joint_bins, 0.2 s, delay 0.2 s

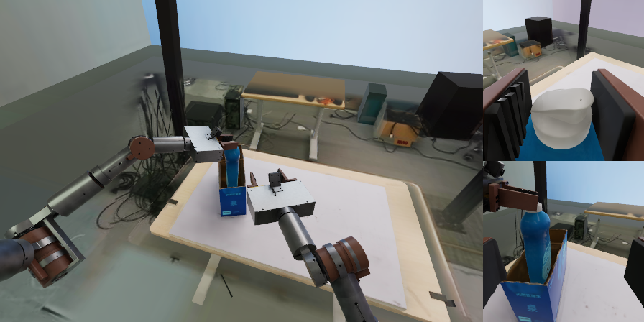R joints -92 107 65 -121 -39 44 17, 613 -70 302, 97 21 -13, 22 -98 0, 72. L joints -128 -80 126 -83 -60 35 29, 780 35 300, 41 -88 -24, -91 -42 -1, 34. Torso joints 542. Base. Camera 151 1 751, 76 0 -65, 1 -100 1

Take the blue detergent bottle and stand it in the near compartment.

128 128 128 128 128 128 128 254 133 127 128 131 126 123 134 0 128 128 128 128
